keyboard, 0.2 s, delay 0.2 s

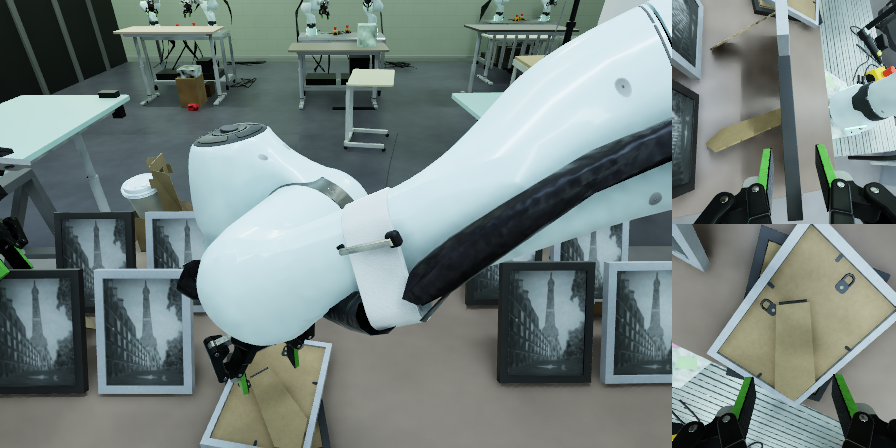R -93 466 341, 0 100 0, 84 0 54, 72. L -507 386 468, 61 69 -39, 1 -50 -87, 42. Camera 565, 0 54 84, 100 0 0

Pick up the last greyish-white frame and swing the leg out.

L> d11 r15 i3 e3 l1 z9
